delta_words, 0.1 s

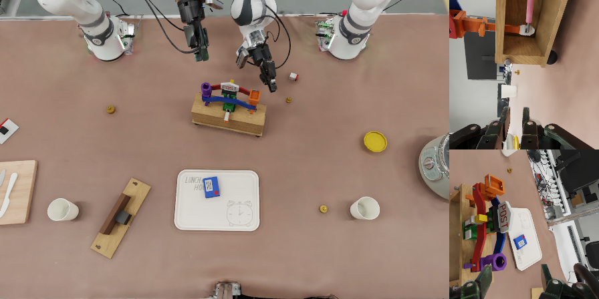R -88 747 571, 19 56 -80, -23 -77 -59, 60. L 172 964 593, 31 22 -93, -15 97 18, 16. Camera 1050, -2 94 33, 100 2 0

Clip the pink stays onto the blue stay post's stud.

R right 2 down 1 away 1 tipaway 0 open 1 L right 72 up 7 near 5 tipaway 7 ccw 15 tipleft 8
